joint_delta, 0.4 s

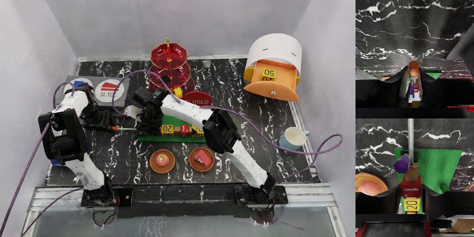R joints 56 139 125 -59 -11 -31, 283 126 49, 1 36 -93, 100 -4 0, 42. L joints 13 101 67 -59 6 -76, 291 315 51, -2 -11 -99, 100 -4 -1, 20. Camera -189 3 940, 51 1 -86, -1 -100 -2

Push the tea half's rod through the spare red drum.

R500500500500501500489 L487500495506500492487
